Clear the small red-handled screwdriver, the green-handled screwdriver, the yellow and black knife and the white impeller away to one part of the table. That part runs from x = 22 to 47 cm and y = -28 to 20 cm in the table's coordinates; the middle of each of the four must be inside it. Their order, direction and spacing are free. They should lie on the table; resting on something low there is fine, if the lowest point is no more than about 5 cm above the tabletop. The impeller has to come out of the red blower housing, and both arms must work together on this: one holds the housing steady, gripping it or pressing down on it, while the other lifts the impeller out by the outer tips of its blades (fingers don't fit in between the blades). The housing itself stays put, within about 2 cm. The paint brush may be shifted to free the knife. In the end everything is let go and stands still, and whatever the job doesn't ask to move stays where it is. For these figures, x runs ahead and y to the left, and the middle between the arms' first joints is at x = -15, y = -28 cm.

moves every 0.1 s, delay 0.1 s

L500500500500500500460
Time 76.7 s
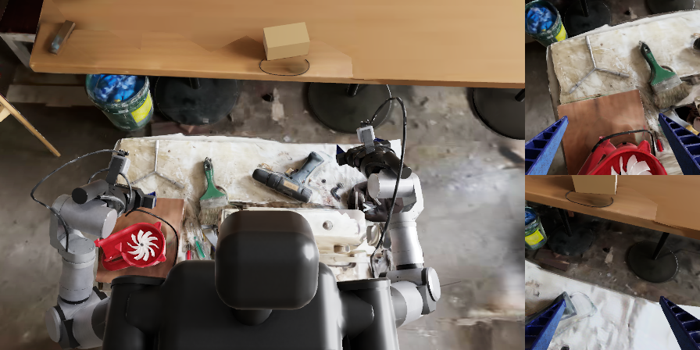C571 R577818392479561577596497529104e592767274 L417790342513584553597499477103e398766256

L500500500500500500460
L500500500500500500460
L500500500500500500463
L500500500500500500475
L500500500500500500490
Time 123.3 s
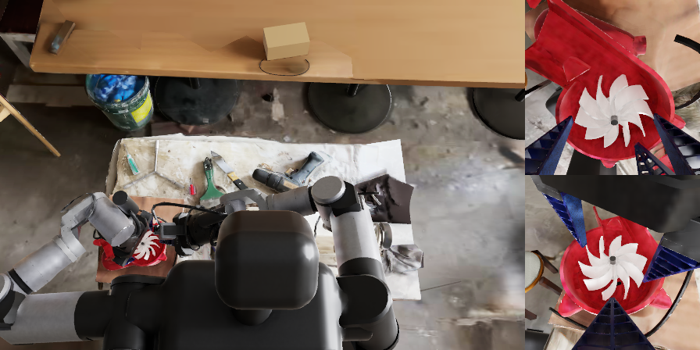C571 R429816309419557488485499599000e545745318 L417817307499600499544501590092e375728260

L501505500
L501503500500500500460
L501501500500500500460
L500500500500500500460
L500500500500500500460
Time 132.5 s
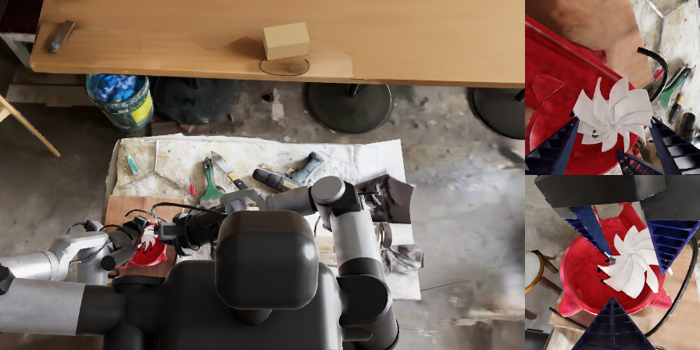C571 R429816309419558488485499599000e545745318 L417816314509591540542460582077e376697265

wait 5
L500497500
L500494500
L501487500
L502481500
L502477502499499500490
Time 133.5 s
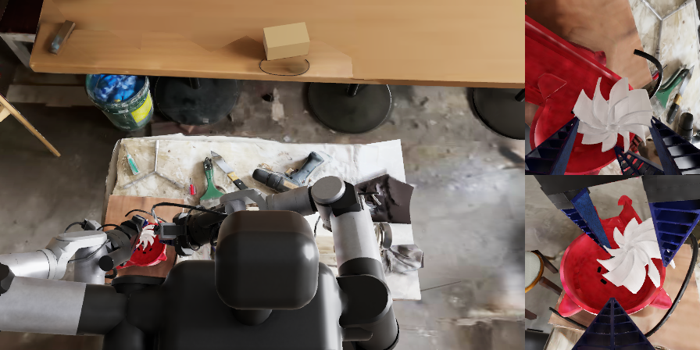C571 R429816309419558488485499599000e545745318 L417812314508592539541461582077e378692266

L503476502497498500490
L503481505492494500490
L503487507488490500490
L502489510486489501490
L502490510485489501490
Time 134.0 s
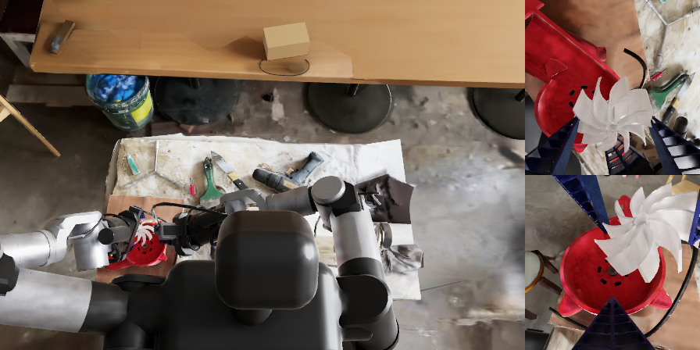C571 R429816309419558488485499599000e545745318 L417803315505596527531473591077e384680271

L502490511485489501490e526481535
L501490511485489501490e526484534
L501491511486489502490
L500491510486488502490
L500491509486489501490
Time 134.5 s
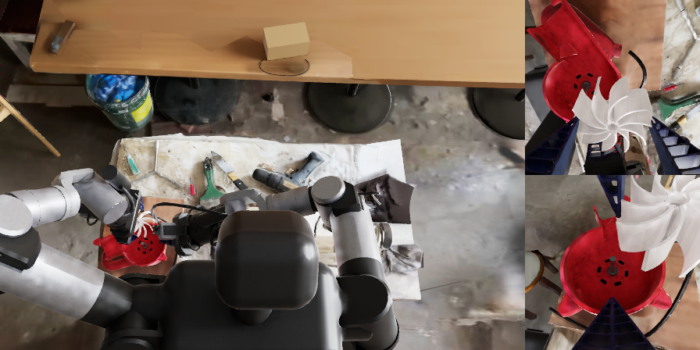C571 R429816309419558488485499599000e545745318 L418798319501600499511500599077e394674286

L500491509486489501490
L500491510486488501490
L500491510486488501490
L499491509486489501490
L500491509486489501490
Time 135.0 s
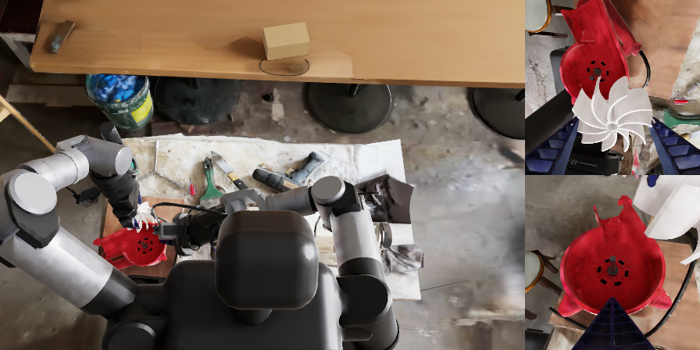C571 R429816309419558488485499599000e545745318 L419793322503596473490527596077e400677297

L499495506492493501490
L498499503
hold
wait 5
L500502503501499501490e501501502
L499507512503498503490e502505505
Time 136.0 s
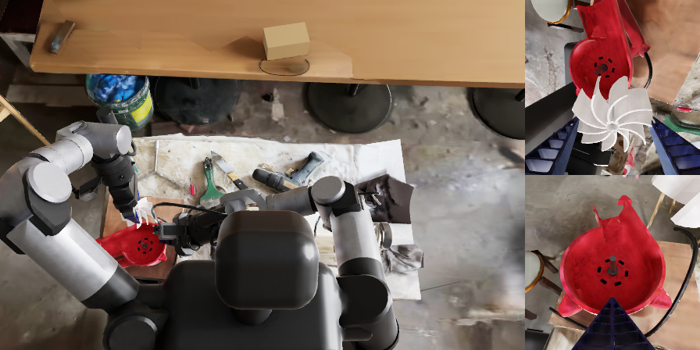C571 R429816309419558488485499599000e545745318 L419791324505593464482536592076e403681303

L500514524505496504490e504511510
L502521535508494505490e506516515
L505527544510491506490e507522518
L511532550512489505490e508528519
L516536555513487503490e508534519
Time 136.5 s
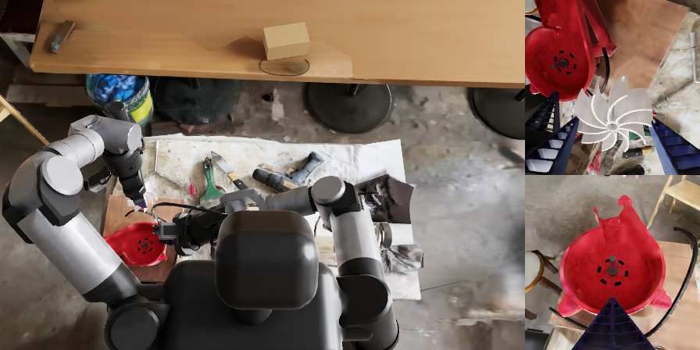C571 R429816309419558488485499599000e545745318 L419799338500597474470524592076e405686308

L522539555513484500490e508540518
L526542554514481497490e507544515
L528544550513478495490e506547511
L527544544512476492490e506550507
L525543538511474490490e505550502
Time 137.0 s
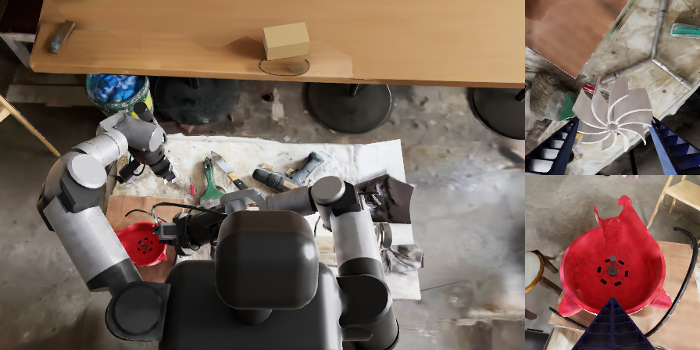C571 R429816309419558488485499599000e545745318 L431822369505600501437502578076e409709316

L518542531509473490490e504549498
L513539524507473490490e505547495
L506536517505473490490e504542492
L500532511504476491490e503536490
L496527506502480493490e502529490
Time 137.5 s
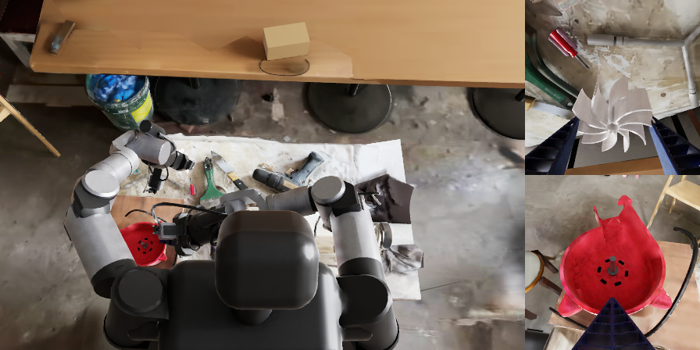C571 R429816309419558488485499599000e545745318 L437842382516597520409507540076e411732315

L496520503501485495490e502522492
L498512502501491497490e501512495
L500504501501497498490e500504498
L501500502
hold
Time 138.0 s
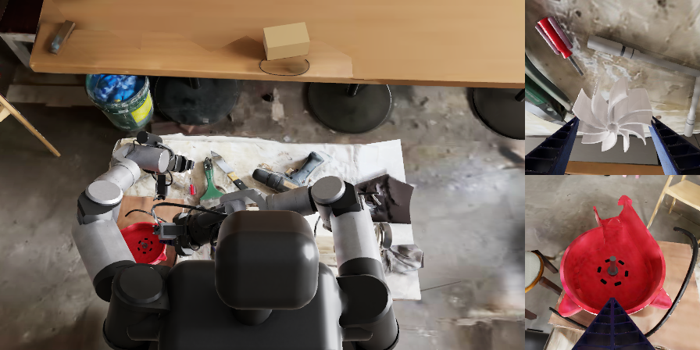C571 R429816309419558488485499599000e545745318 L436849383518595525403513523076e412740312

hold
L502500500
L502500500
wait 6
L501503500
L501506500
L499508500
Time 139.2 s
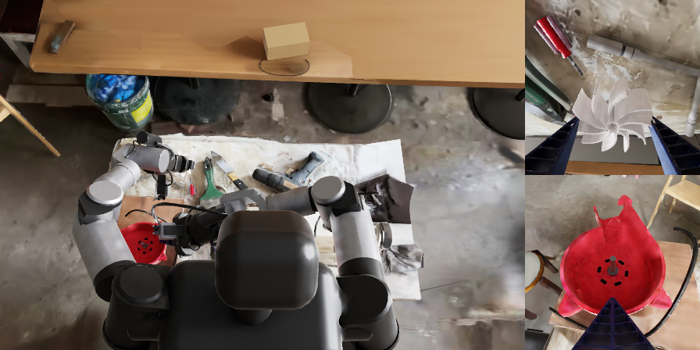C571 R429816309419558488485499599000e545745318 L436850383519595525404513523076e412741312

L498509501
L498507501
L498505500
L498502500500499501524
L499501500500499501524
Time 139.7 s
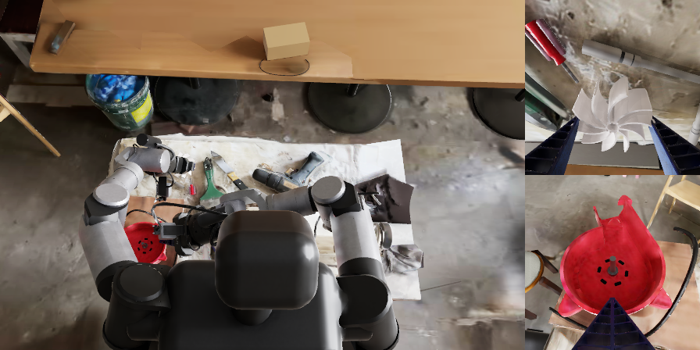C571 R429816309419558488485499599000e545745318 L436853384518595526403513522078e415744312

L500499501500501500521
hold
hold
hold
hold
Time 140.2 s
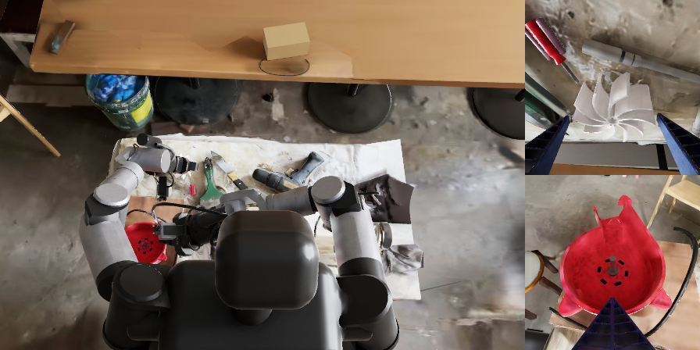C571 R429816309419558488485499599000e545745318 L436853384518595526403513523100e415744312

L499496500
L498491500
L497479501
L498469501
L501460501
L504457499
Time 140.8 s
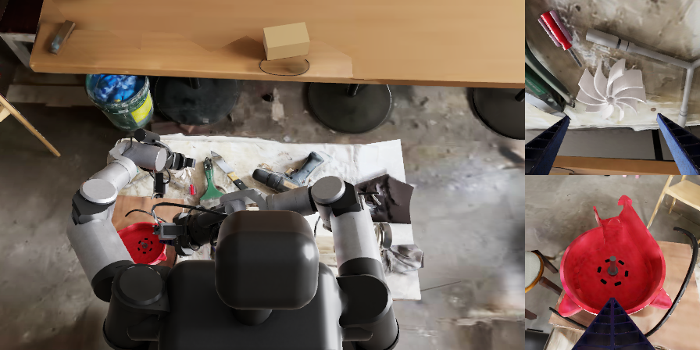C571 R429816309419558488485499599000e545745318 L435845384518595526403513521100e410737312

L504456499
L504456499
L502474499
L502491500
hold
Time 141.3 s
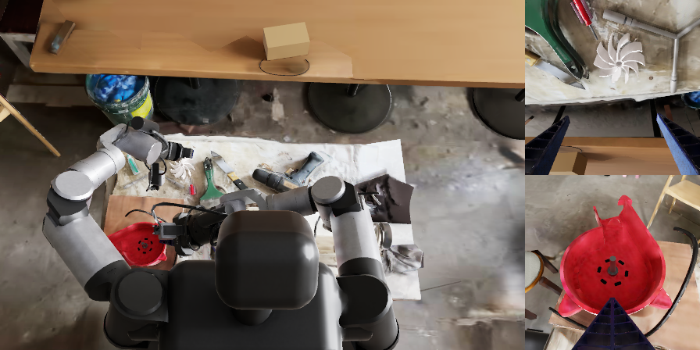C571 R429816309419558488485499599000e546744318 L436825384518595526403513522100e402722312

hold
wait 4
R501495500
R501488500
R508473503500500500540
R513460504500500501540
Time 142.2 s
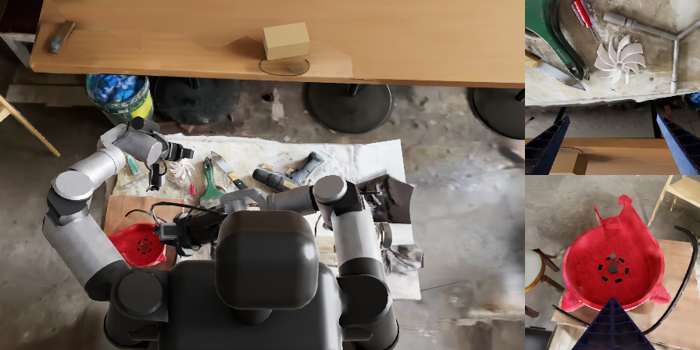C571 R431814309420559488485500599005e547743319 L436826384518595525403513523100e402722312

R520453505501500502540
R525453503501499502540
R515470502501499502540
R502487499500499502540
R498496499500500501531
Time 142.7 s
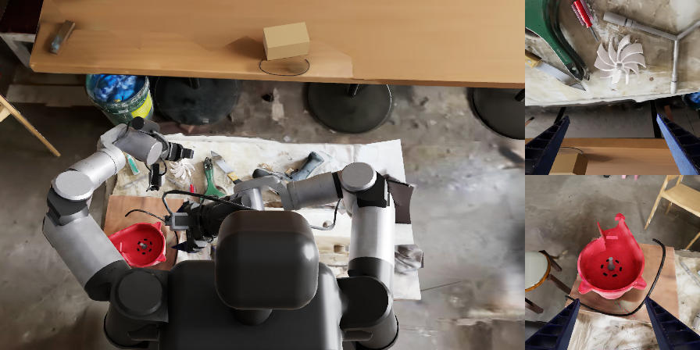C571 R440797311420558488485499599080e559734323 L436826384518595525403513523100e402722312

R498497501500500501517
R498496500500500501506
R498496500
R498496500
R498496500
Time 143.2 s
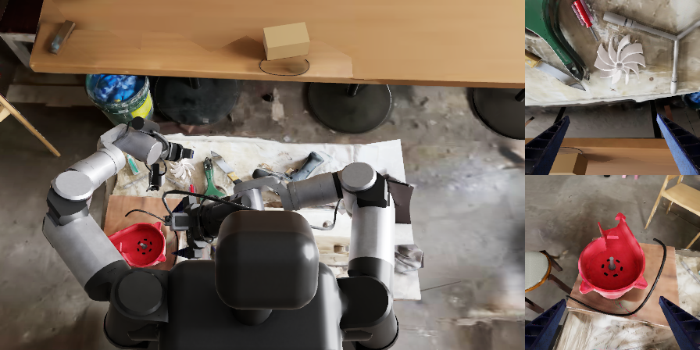C571 R440797311420559488485500599103e559734323 L436826384518595525403513523100e402722312

R498496500
R498496500
R498496500
R498496500
R498497500
R499498501
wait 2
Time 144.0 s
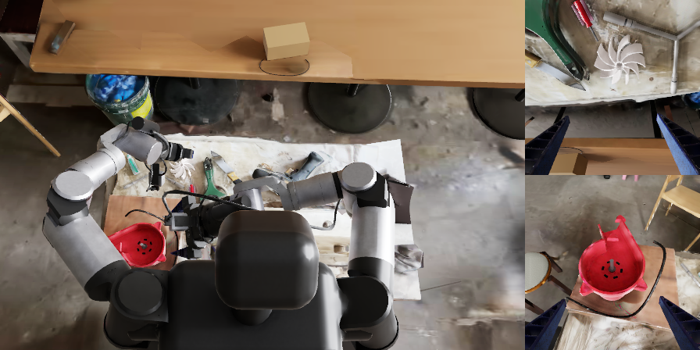C571 R440797310419558488485499599103e559734323 L436825384518595525403513523100e402722312

hold
hold
hold
hold
hold
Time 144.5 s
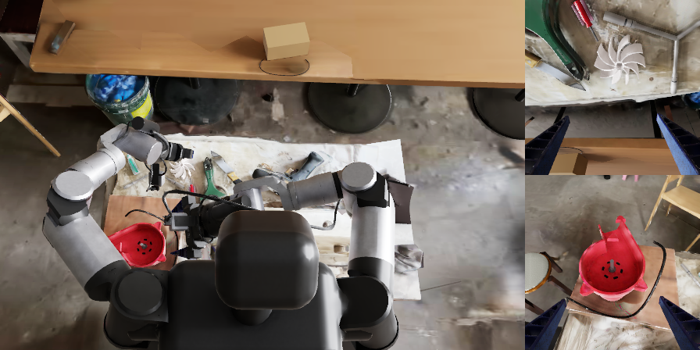C571 R440796310419558488485499599103e559734323 L436825384518595525403513523100e402722312

hold
hold
hold
hold
hold
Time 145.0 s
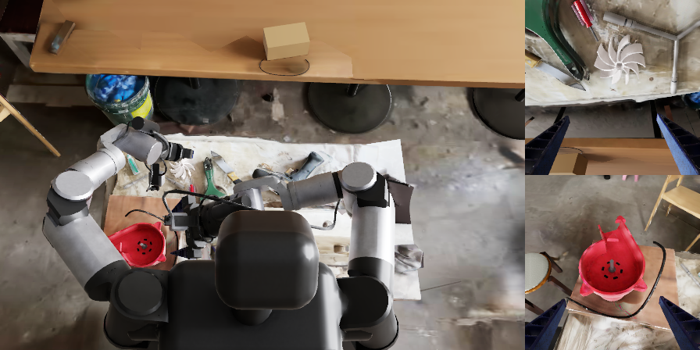C571 R440796311419558488485499599103e559734323 L436825384518595525403513523100e402722312

done
